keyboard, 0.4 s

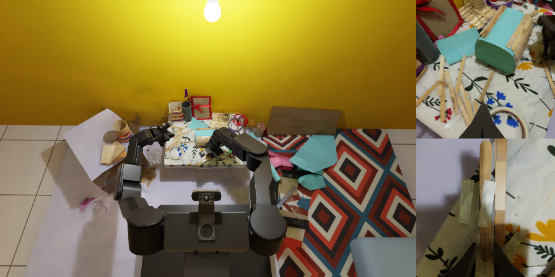R 26 1305 603, -20 97 -13, -56 0 83, 16. L -193 1174 672, 70 59 39, 49 0 -87, 0. Camera 1321, 0 87 49, 100 -1 0

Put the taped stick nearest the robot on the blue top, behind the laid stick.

R> d1 f3 w1 x1
